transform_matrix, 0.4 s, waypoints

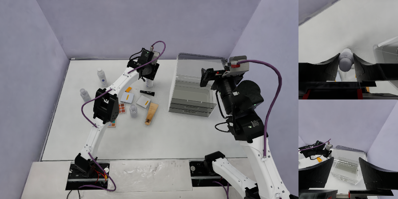R 286 -248 438, 99 9 7, 9 -99 5, 86. L 537 -13 101, 61 -33 -72, -48 -88 0, 45. Camera -156 15 940, 52 -2 -85, -2 -100 1
right matrix: -0.076 0.090 0.993 0.286 0.041 -0.995 0.093 -0.248 0.996 0.048 0.072 0.438; gripper: 0.086
left matrix: 0.630 -0.483 0.608 0.537 -0.348 -0.876 -0.334 -0.013 0.694 -0.001 -0.720 0.101; gripper: 0.045

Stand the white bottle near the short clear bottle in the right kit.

right matrix: -0.077 0.090 0.993 0.286 0.041 -0.995 0.093 -0.248 0.996 0.048 0.073 0.438
left matrix: 0.613 -0.491 0.618 0.533 -0.346 -0.871 -0.348 -0.022 0.710 0.000 -0.704 0.102; gripper: 0.000
